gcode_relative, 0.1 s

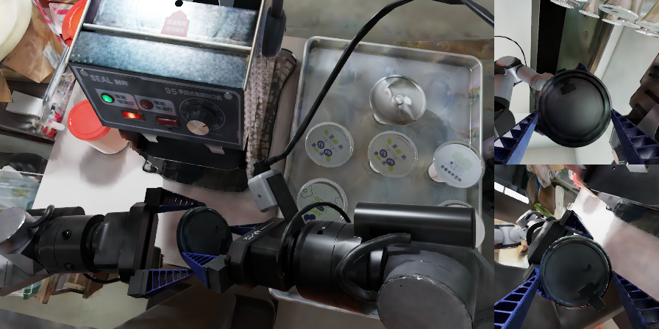R 181 -100 228, 4 84 -54, 49 -49 -72, 96. L 183 -78 228, 21 -97 8, 94 18 -28, 96. Camera 186 -174 710, 24 9 -97, 18 -98 -5

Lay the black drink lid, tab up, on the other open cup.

T1 G91 G1 X0.0 Y0.0 Z0.0 A0.0 B0.0 C0.0 S89.8
T2 G91 G1 X0.0 Y0.0 Z0.0 A0.0 B0.0 C0.0 S103.4
